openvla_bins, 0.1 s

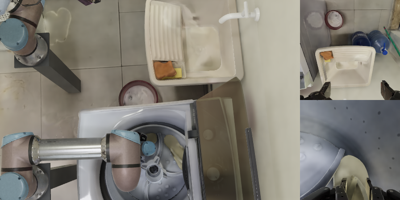R -123 299 1975, -38 16 91, -50 -86 -6, 38. L -176 -379 1116, 51 10 86, -5 -99 15, 88. Camera 2177, 0 -15 -99

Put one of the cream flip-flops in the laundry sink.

127 128 133 128 128 128 110 128 128 128 128 128 128 255
